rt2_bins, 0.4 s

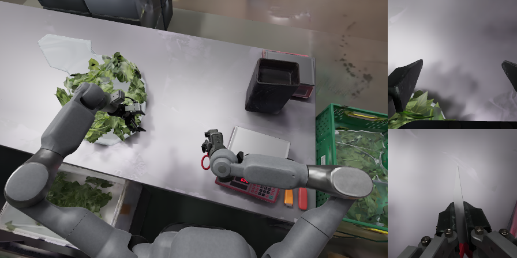R 491 18 162, 59 20 -79, 32 -95 0, 12. L 539 328 181, 14 -48 -86, -96 -27 -1, 88. Camera 103 37 1076, 43 5 -90, 12 -99 0

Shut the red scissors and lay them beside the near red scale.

0 139 93 129 127 129 135 255 128 128 128 128 128 128 1
